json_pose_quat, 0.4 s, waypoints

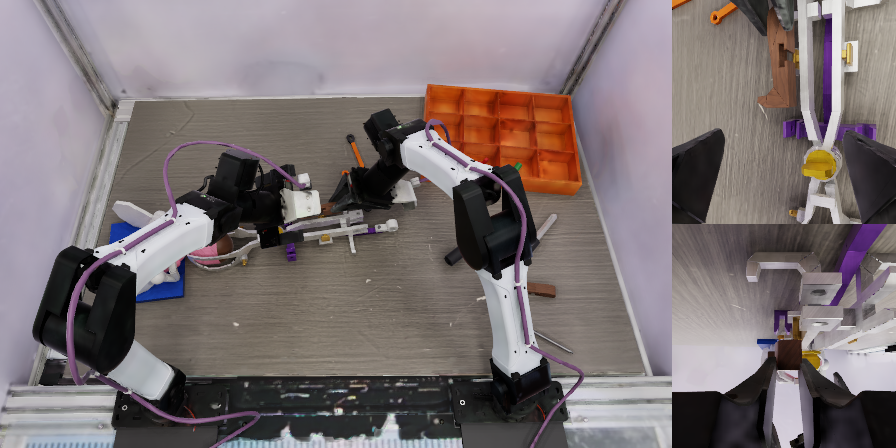R 387 -3 71, -7 51 -86, -99 -16 -1, 18. L 351 93 108, 38 -65 -66, -91 -12 -40, 89. Camera -162 -9 962, 49 1 -87, -1 -100 -2
{"right": {"position": [0.387, -0.003, 0.071], "rotation": [0.177, -0.735, 0.623, 0.200], "gripper": 0.018}, "left": {"position": [0.351, 0.093, 0.108], "rotation": [0.100, 0.633, -0.655, 0.400], "gripper": 0.089}}

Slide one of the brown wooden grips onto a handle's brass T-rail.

{"right": {"position": [0.387, -0.004, 0.067], "rotation": [0.174, -0.737, 0.622, 0.200], "gripper": 0.000}}
